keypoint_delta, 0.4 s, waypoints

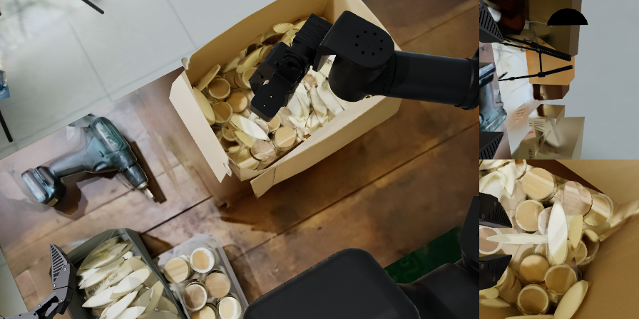R 59 968 355, -17 99 1, -82 -14 56, 37. L -359 786 27, -21 26 94, 97 -3 23, 108. Camera 1025, 0 98 21, 100 0 0

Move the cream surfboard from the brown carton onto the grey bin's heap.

R496526499497500502506502495
